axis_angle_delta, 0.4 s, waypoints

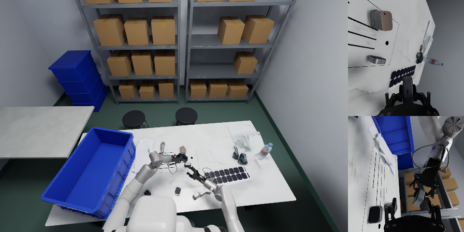R 407 -173 179, 63 78 -6, 19 -8 98, 69. L 495 -134 201, 29 -77 -57, 31 -49 82, 22. Camera -48 -69 1257, 68 0 -73, -1 -100 -1

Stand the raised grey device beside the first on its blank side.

right position: -3.5 1.6 -4.0; rotation: -0.01 1.00 -0.02 26.6; gripper: 7.0
left position: 1.0 1.5 -4.0; rotation: 0.36 -0.62 -0.70 34.8; gripper: 1.1
